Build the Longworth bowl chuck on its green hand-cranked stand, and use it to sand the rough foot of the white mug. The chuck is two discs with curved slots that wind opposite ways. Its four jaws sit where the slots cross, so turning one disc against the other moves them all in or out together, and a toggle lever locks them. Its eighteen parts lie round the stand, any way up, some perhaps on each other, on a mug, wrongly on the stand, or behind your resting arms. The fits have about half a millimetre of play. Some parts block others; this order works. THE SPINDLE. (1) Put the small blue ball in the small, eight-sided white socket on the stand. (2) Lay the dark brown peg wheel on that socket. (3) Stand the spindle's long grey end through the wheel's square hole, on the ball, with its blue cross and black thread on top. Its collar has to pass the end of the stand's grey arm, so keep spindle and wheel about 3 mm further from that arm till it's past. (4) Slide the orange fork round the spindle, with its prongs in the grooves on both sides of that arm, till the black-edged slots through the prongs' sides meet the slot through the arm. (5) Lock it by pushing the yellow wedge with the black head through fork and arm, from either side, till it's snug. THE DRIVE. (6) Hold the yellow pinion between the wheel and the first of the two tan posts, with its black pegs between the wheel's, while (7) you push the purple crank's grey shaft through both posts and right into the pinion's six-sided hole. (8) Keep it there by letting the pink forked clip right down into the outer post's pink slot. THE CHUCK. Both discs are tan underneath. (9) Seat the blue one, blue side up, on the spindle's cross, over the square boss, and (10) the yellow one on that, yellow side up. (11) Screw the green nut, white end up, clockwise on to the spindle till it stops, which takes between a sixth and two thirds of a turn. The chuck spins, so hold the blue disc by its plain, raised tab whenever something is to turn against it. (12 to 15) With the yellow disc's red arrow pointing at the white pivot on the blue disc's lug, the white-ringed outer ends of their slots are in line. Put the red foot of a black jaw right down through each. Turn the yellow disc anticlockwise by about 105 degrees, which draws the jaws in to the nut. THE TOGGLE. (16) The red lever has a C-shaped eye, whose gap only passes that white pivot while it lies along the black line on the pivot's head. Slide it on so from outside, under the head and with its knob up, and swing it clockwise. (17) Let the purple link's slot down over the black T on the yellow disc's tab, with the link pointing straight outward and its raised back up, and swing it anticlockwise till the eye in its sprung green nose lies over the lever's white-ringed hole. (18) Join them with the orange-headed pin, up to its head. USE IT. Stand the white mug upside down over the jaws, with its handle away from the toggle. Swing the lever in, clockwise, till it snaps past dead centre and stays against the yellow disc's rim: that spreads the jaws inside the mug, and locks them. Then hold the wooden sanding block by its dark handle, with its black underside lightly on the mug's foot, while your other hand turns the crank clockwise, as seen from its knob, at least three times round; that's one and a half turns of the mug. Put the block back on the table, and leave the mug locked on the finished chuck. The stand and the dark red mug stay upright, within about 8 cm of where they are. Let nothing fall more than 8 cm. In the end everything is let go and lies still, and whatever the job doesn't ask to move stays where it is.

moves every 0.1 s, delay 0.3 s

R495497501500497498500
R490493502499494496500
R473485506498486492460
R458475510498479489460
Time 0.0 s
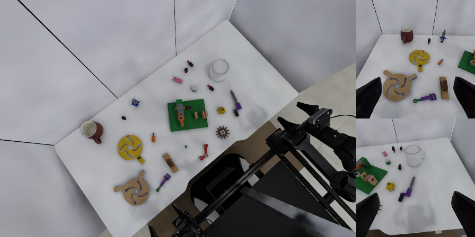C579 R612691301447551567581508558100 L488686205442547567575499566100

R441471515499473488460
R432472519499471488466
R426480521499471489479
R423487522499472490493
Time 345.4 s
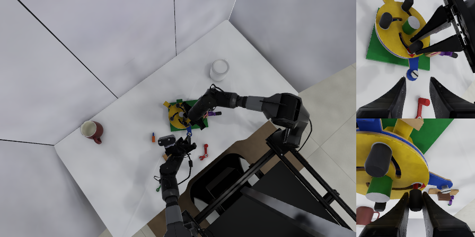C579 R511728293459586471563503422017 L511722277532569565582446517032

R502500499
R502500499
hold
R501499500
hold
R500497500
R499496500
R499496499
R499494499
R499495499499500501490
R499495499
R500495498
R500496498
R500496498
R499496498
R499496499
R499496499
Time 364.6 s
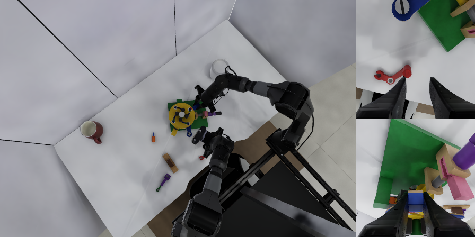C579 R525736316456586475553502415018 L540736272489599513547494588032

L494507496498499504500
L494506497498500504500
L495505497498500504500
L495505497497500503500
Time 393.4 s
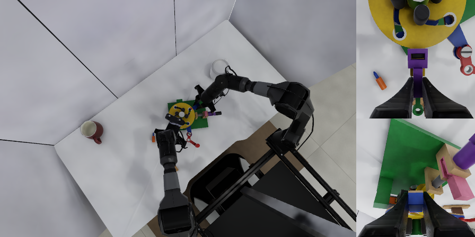C579 R525736316456586475552502415018 L496730280506599514592500461011

L500505500
L500503500
hold
L501502499
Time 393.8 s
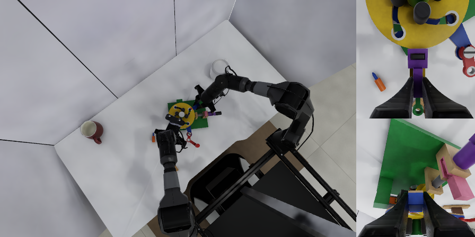C579 R525736316456586475552502415018 L496732280506599514592500461011

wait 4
L500500500
hold
hold
hold
L501500500500498500490
L502499499500497500490
L504499499500492500490
L505498498500487500490
L506498498499483500490
L507498498499482500490
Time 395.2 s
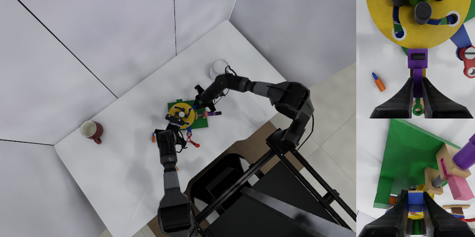C579 R525736316456586475552502415018 L496732280506599514593499464011

L508498498499479500490
L509498498500477500490
L510498499500476500490
L510498500499476500490
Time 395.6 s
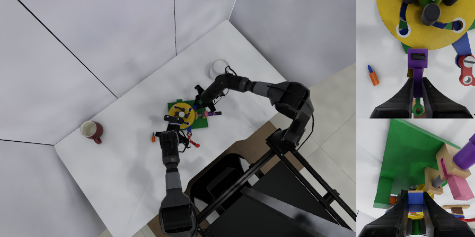C579 R525736316456586475552502415018 L498732279504599514599499483011

L509498500499475500490
L509498501499475500490
L509498502499475500490
L509498503500475500490
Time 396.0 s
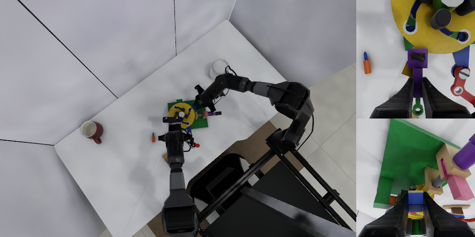C579 R525736316456586475552502415018 L500732279500599513599499510011

L509498504500475500490
L509498504500474500490
L508498505500475500490
L508498505500476500490
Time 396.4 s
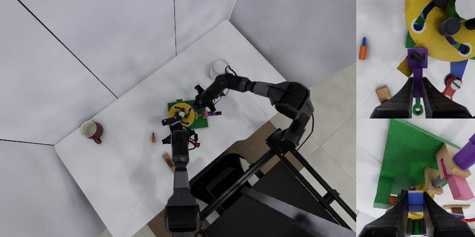C579 R525736316456586475552502415018 L503732280496599513593499537011

L507498505500479500490
L506498505500480500490
L505498504500482500490
L505498504500483500490
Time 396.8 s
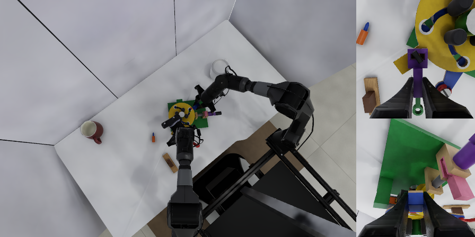C579 R525736316456586475552502415018 L505732281493599511580499560011

L504498504500487500490
L503498503500490500490
L502498502500495501490
L501498501
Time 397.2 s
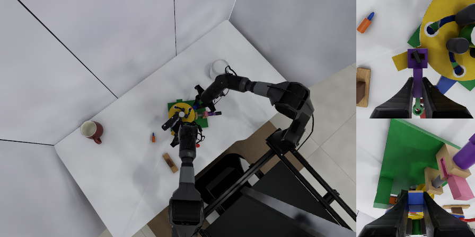C579 R525736316456586475552502415018 L506732282491599509567499574011

L501498501
L501498500
L501498500
hold
